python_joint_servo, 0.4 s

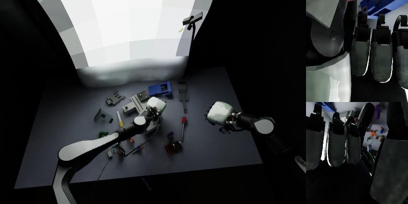R joints -15 -21 52 -121 32 42, 354 -314 195, -40 39 -83, -81 -57 13, 25, tips 51 99 65, 57 53 70, 21 75 0, 32 74 -16, 44 72 -32. L joints 23 -94 81 85 21 -23, 488 -55 60, -23 -44 -87, 89 -46 0, 12, tips 37 -91 65, 39 -57 71, 15 -76 5, 30 -74 -7, 46 -73 -20. Camera 135 9 953, 45 -5 -89, -11 -99 0
right.servo_j([-0.257, -0.360, 0.909, -2.120, 0.563, 0.725])
right.gripper.move(0.025)
right.move_thumb(0.051, 0.099, 0.065)
right.move_index(0.057, 0.053, 0.070)
right.move_middle(0.021, 0.075, 0.000)
right.move_ring(0.032, 0.074, -0.016)
right.move_little(0.044, 0.072, -0.032)
left.servo_j([0.406, -1.633, 1.411, 1.484, 0.365, -0.401])
left.gripper.move(0.012)
left.move_thumb(0.037, -0.091, 0.065)
left.move_index(0.039, -0.057, 0.071)
left.move_middle(0.015, -0.076, 0.005)
left.move_ring(0.030, -0.074, -0.007)
left.move_little(0.046, -0.073, -0.020)

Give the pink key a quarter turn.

right.gripper.move(0.029)
left.servo_j([0.397, -1.727, 1.385, 1.476, 0.768, -0.534])
left.gripper.move(0.000)
left.move_index(0.039, -0.056, 0.072)
